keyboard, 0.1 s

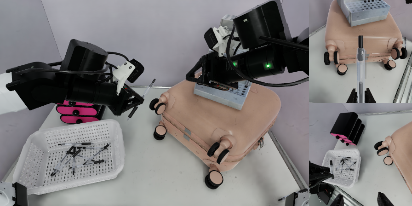R 114 262 403, -60 60 53, 80 48 36, 40. L -38 331 398, 73 53 44, 56 -9 -82, 8. Camera 685, 1 65 76, 100 -2 0

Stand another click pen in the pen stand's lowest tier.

R> a11 f3 s1 L> d3 r2 x8
